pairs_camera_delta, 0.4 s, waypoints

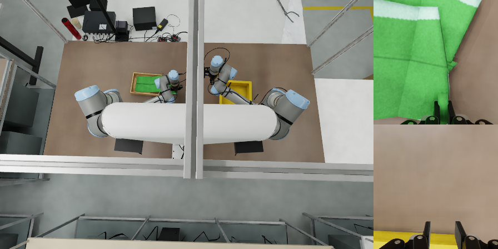R 207 -365 1576, 0 22 98, 3 -98 22, 33. L -101 -315 1736, -1 22 98, 99 -15 4, 12. Camera 1655, 0 -21 -98

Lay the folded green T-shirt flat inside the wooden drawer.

R: position x=+0 y=+0 z=+0 rotation rx=-0.1 ry=+0.0 rz=+0.1 grip=+1 | L: position x=-2 y=+1 z=-1 rotation rx=+0.0 ry=+0.0 rz=-0.2 grip=-12
